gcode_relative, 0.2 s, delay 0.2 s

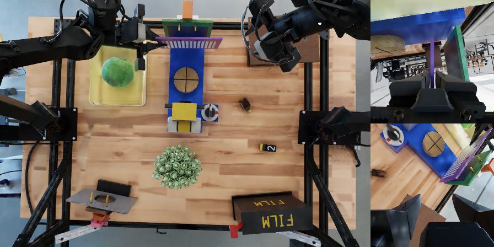R 215 -167 223, 10 44 -89, 70 61 38, 48. L 253 77 126, 7 -90 -44, 99 0 15, 5. Camera -14 -5 737, 3 2 -100, 2 -100 -2

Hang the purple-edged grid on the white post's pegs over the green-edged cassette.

T1 G91 G1 X0.0 Y0.0 Z0.0 A0.0 B0.0 C0.0 S48.1
T2 G91 G1 X1.9 Y0.7 Z-2.3 A0.2 B1.3 C-0.1 S0.0
